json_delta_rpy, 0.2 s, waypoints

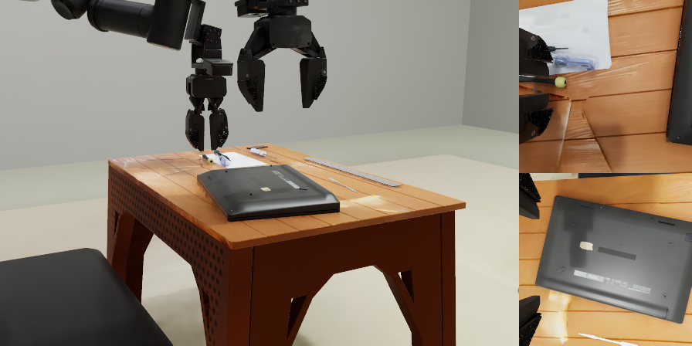R 338 -222 157, 1 0 -100, 100 0 1, 82. L 366 169 45, 0 0 -100, -99 10 0, 20. Camera -176 -1091 284, 46 86 -22, 88 -48 -1

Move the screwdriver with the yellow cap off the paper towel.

{"right": {"position": {"x": -0.2, "y": 0.4, "z": 0.5}, "rotation": {"roll": 0.0, "pitch": 0.0, "yaw": 0.1}}, "left": {"position": {"x": 3.1, "y": 14.2, "z": -2.0}, "rotation": {"roll": 0.1, "pitch": 0.0, "yaw": -2.2}, "grip": 0.25}}
